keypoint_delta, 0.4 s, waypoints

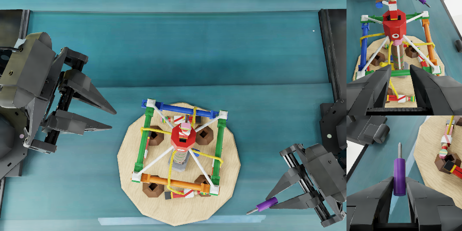R 203 628 6, -72 58 -39, -40 12 91, 13. L -100 459 130, 84 50 -22, -24 -3 -97, 20. Camera 775, 1 96 28, 100 -1 0

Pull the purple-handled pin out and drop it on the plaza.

R493573482508503497513497471 L500500500501500504499500496
